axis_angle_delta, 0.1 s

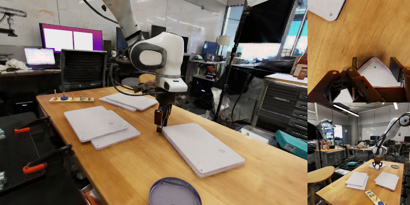R 545 -172 23, -1 -1 -100, 91 40 -1, 52. Camera 107 -541 333, 67 66 -34, 72 -69 8

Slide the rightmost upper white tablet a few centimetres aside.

position: 0.1 0.1 -0.1; rotation: 0.75 -0.65 0.11 0.8; gripper: 5.2
